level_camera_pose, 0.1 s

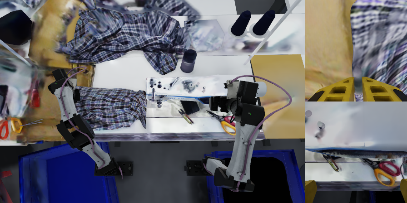R 301 825 281, -2 88 48, 100 1 2, 94. L -471 1021 369, -28 96 7, 96 27 8, 8. Camera 1140, -2 95 32, 100 2 0
R575706320498588548600501502094 L382755342472596507596527508008

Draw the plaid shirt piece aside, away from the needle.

L374751341460592507591539513000
